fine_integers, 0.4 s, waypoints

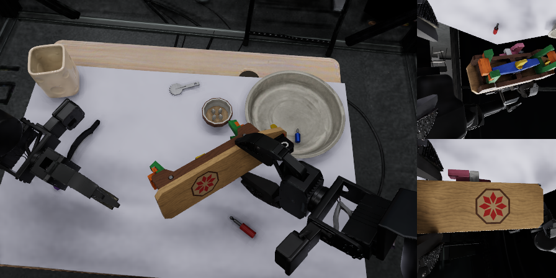R 388 -14 168, 52 79 -33, 35 16 92, 76. L 283 198 161, -42 -91 0, -7 3 100, 82. Camera 155 21 759, 41 3 -91, 7 -100 0
38845,-1365,16795,9140,22183,16756,7582,28265,19792,16146,15289,-3962,-2855,8183

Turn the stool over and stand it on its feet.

38906,-980,16288,10663,22747,15741,3433,27048,21314,16115,15323,-3935,-2863,8240
